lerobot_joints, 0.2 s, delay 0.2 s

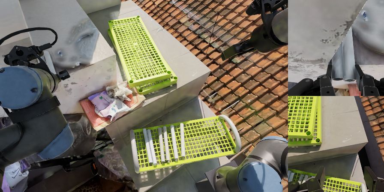R joints -71 -54 -111 -77 82 16, 375 -364 534, 48 1 -88, 0 -100 -1, 61. L joints -83 -74 -119 -32 92 -4, 536 252 474, 69 12 -71, 19 -98 2, 37. Camera 98 57 911, 51 -18 -84, -35 -94 -1
{"right_j1.pos": -71.3, "right_j2.pos": -54.1, "right_j3.pos": -111.0, "right_j4.pos": -77.4, "right_j5.pos": 81.8, "right_j6.pos": 16.2, "right_grip.pos": 70, "left_j1.pos": -82.7, "left_j2.pos": -74.4, "left_j3.pos": -119.1, "left_j4.pos": -31.7, "left_j5.pos": 91.7, "left_j6.pos": -4.1, "left_grip.pos": 42}

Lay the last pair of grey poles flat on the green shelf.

{"right_j1.pos": -71.3, "right_j2.pos": -54.1, "right_j3.pos": -111.0, "right_j4.pos": -77.4, "right_j5.pos": 81.8, "right_j6.pos": 16.2, "right_grip.pos": 70, "left_j1.pos": -83.7, "left_j2.pos": -73.7, "left_j3.pos": -118.4, "left_j4.pos": -33.1, "left_j5.pos": 92.4, "left_j6.pos": -4.8, "left_grip.pos": 0}
